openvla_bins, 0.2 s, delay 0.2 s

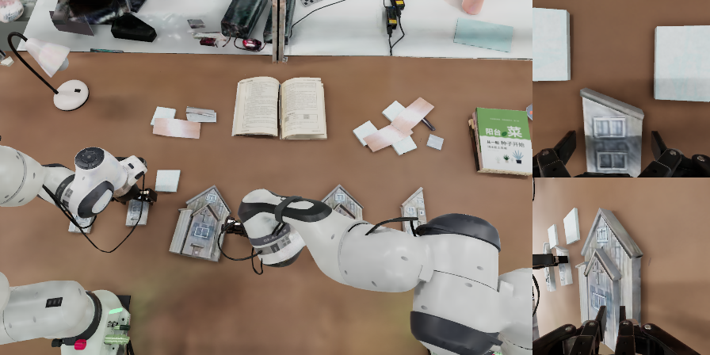R -120 159 1079, -69 14 71, 70 38 61, 19. L -430 85 1180, 1 38 93, 100 1 -2, 87. Camera 1129, -1 -38 -93

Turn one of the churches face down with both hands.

128 128 128 128 128 128 55 128 125 120 128 128 128 255
